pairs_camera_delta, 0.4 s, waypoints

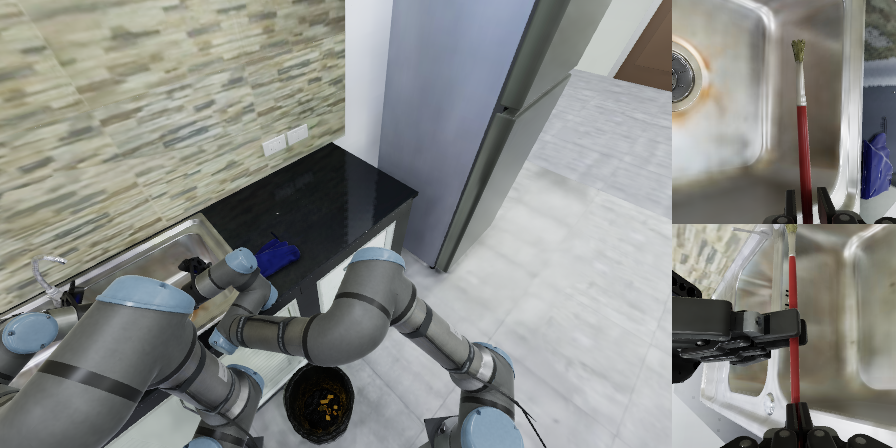R -505 266 841, -83 55 14, 36 32 88, 5. L -567 242 869, 52 0 85, 40 -89 -24, 18. Camera 872, -3 -68 -73

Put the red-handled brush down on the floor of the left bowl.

R: position x=+0 y=+0 z=+0 rotation rx=+0.0 ry=+0.0 rz=+0.1 grip=-4 | L: position x=+2 y=+1 z=+3 rotation rx=-0.2 ry=+0.5 rz=-0.5 grip=-18
